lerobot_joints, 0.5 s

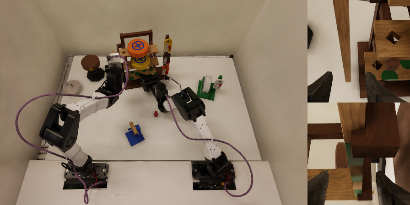R joints 33 147 80 66 6 90, 528 56 76, 89 45 -1, -1 0 -100, 46. L joints -26 96 58 20 -33 -11, 467 178 201, 96 14 -24, 15 -99 2, 34. Camera -166 -8 964, 50 -1 -86, 0 -100 1
{"right_j1.pos": 32.9, "right_j2.pos": 146.8, "right_j3.pos": 80.1, "right_j4.pos": 66.3, "right_j5.pos": 6.1, "right_j6.pos": 90.0, "right_grip.pos": 56, "left_j1.pos": -25.8, "left_j2.pos": 95.5, "left_j3.pos": 58.0, "left_j4.pos": 20.1, "left_j5.pos": -33.4, "left_j6.pos": -10.8, "left_grip.pos": 41}

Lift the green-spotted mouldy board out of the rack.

{"right_j1.pos": 32.8, "right_j2.pos": 148.4, "right_j3.pos": 82.2, "right_j4.pos": 66.2, "right_j5.pos": 6.5, "right_j6.pos": 90.1, "right_grip.pos": 56, "left_j1.pos": -25.8, "left_j2.pos": 95.5, "left_j3.pos": 58.0, "left_j4.pos": 20.1, "left_j5.pos": -33.4, "left_j6.pos": -10.8, "left_grip.pos": 41}
